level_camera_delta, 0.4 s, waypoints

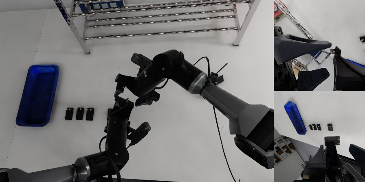R -123 652 260, -62 78 -9, 77 58 -26, 71. L -150 675 250, -6 46 88, -65 65 -39, 2. Camera 823, -13 91 39, 99 14 0

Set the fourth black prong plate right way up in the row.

R477531509502500503501 L500500500500500500498
